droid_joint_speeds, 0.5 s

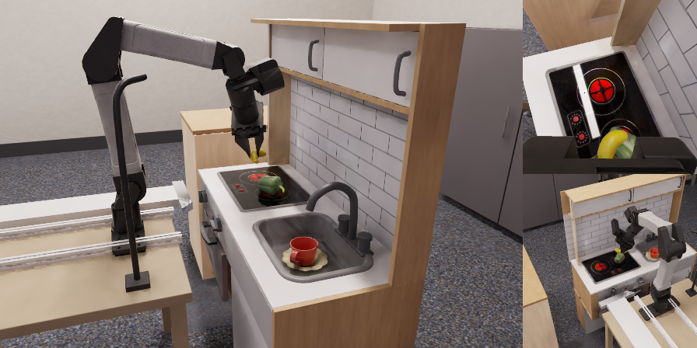R joints -4 84 71 -58 -31 -68, 310 32 171, 31 49 -81, 92 -38 12, 16. Camera 27 -908 491, 29 89 -36, 95 -31 0

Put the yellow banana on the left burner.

[0.33, 0.17, 0.08, -0.02, -0.05, -0.20, 1.00]
